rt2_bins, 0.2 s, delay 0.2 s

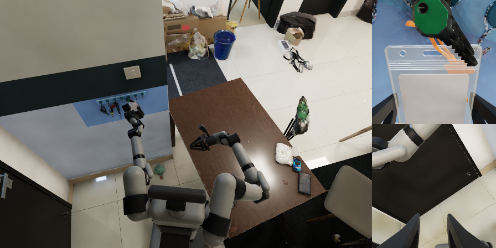R 395 -37 300, -30 92 -25, 80 10 -59, 27. L 670 362 252, 94 23 -23, 31 -88 36, 66. Camera -199 -30 1406, 56 3 -83, 8 -100 2

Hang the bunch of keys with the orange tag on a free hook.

0 128 128 128 128 128 128 178 128 128 128 128 128 128 98
